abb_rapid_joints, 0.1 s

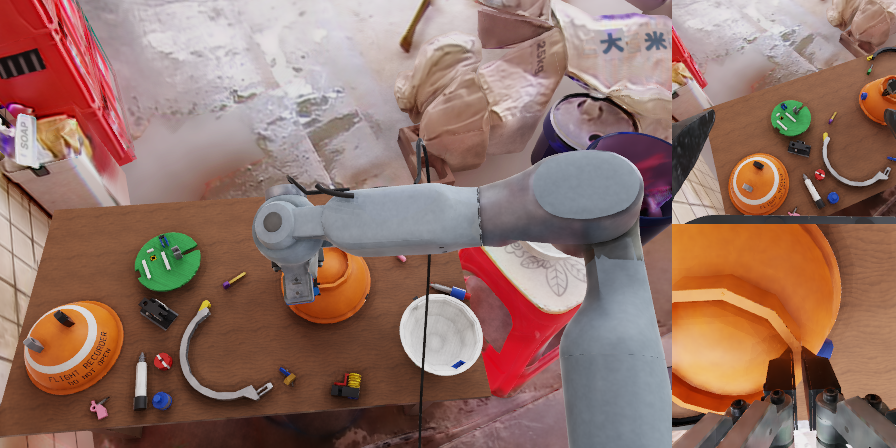R joints -144 -82 100 91 -11 7 -70, 479 73 562, 26 1 -97, -4 100 0, 6. L joints 36 82 28 -104 -118 5 72, 297 462 1017, 75 -27 -60, -36 -93 -2, 101. Camera 103 31 1381, 50 -4 -87, -8 -100 0
T_ROB_R: MoveAbsJ [-144.2,-81.7,100.5,90.8,-10.9,7.1,-69.5], vmax, fine, tool0;
T_ROB_R: g_MoveTo 6.0;
T_ROB_L: MoveAbsJ [35.6,81.8,28.2,-103.7,-118.3,4.6,71.5], vmax, fine, tool0;
T_ROB_L: g_MoveTo 101.4;

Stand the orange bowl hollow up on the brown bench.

T_ROB_R: MoveAbsJ [-144.0,-79.7,100.7,93.2,-11.6,5.1,-68.3], vmax, fine, tool0;
T_ROB_R: g_MoveTo 0.0;
T_ROB_L: MoveAbsJ [36.1,81.5,27.7,-104.4,-118.5,4.8,71.6], vmax, fine, tool0;
T_ROB_L: g_MoveTo 61.8;
